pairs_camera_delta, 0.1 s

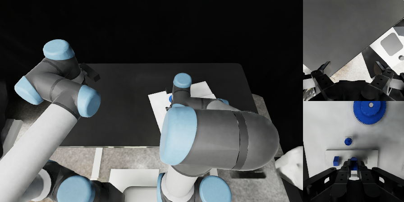R 138 68 1023, 2 54 84, 96 -24 14, 11. L -275 15 773, -1 57 82, 75 54 -38, 85. Camera 942, -1 -54 -84

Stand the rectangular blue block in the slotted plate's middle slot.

R: position x=+0 y=+2 z=+3 grip=-11 | L: position x=+0 y=+0 z=+0
